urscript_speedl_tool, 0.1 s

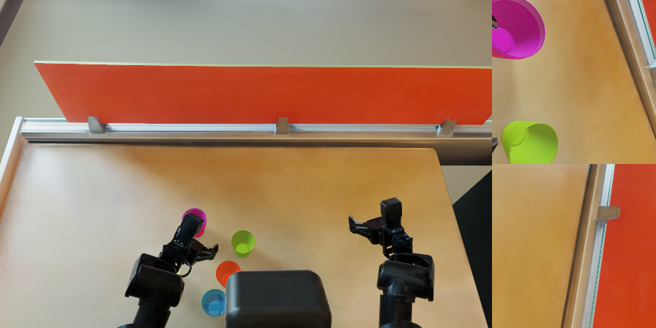R 391 1163 499, -22 56 80, 96 -2 28, 107. L -101 1201 425, 39 71 59, 83 1 -56, 95. Camera 1337, 2 87 49, 100 -2 0

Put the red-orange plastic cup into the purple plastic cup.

speedl(in_tool([0.000, 0.000, 0.000, 0.00, 0.00, 0.00]), a=5) # right
rq_move(0) # right
speedl(in_tool([-0.056, 0.133, -0.043, 0.00, 0.02, -0.02]), a=5) # left
rq_move(26) # left
